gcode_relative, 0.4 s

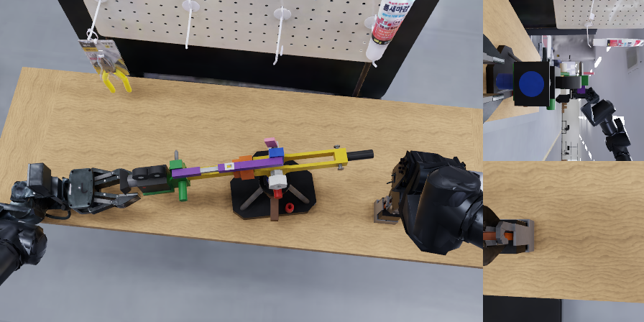R 446 -289 201, 0 0 -100, -100 -1 0, 8. L 415 243 231, 18 -98 5, -98 -18 -1, 33. Camera 136 -7 1164, 36 4 -93, 11 -99 0

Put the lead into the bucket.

T1 G91 G1 X2.3 Y0.1 Z-0.2 A-0.2 B0.0 C-0.5 S0.0
T2 G91 G1 X0.0 Y0.0 Z0.0 A0.0 B0.0 C0.0 S32.7
